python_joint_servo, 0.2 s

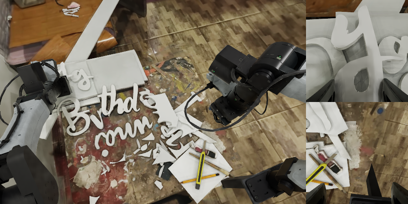R joints 27 90 83 -84 1 16, 242 -191 178, 0 -1 -100, 18 -98 1, 70. L joints 0 130 99 -14 3 4, 599 300 75, 70 -6 -72, -9 -100 0, 51. Camera 131 88 695, 39 -15 -91, -35 -94 0
right.servo_j([0.466, 1.570, 1.455, -1.461, 0.010, 0.285])
right.gripper.move(0.070)
left.servo_j([0.003, 2.274, 1.722, -0.247, 0.059, 0.063])
left.gripper.move(0.051)

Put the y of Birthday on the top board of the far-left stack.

left.servo_j([0.007, 2.273, 1.713, -0.240, 0.061, 0.065])
left.gripper.move(0.046)
